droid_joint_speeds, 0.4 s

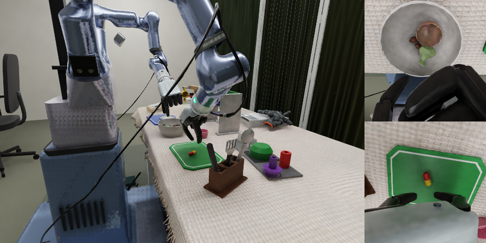R joints 57 -79 -32 -55 -124 82 -4, 305 -236 54, 14 -6 -99, -19 98 -9, 28, tips -11 72 131, -10 123 137, -16 85 83, -34 84 78, -53 89 76. L joints -83 -83 13 -92 98 47 8, 258 -8 93, -28 -1 -96, 4 -100 0, 43, tips 21 63 129, 24 127 135, 23 85 77, 39 86 69, 57 92 62. Camera 102 -782 286, 27 92 -28, 96 -28 0

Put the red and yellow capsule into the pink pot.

[0.02, -0.07, -0.03, 0.12, -0.10, 0.09, 0.02, 0.76, 0.000, 0.000, 0.000, 0.000, 0.000, 0.000, 0.000, 0.000, 0.000, 0.000, 0.000, 0.000, 0.000, 0.000, 0.000, 0.00, 0.00, 0.00, 0.00, 0.00, 0.00, 0.00, 0.53, 0.000, 0.000, 0.000, 0.000, 0.000, 0.000, 0.000, 0.000, 0.000, 0.000, 0.000, 0.000, 0.000, 0.000, 0.000]
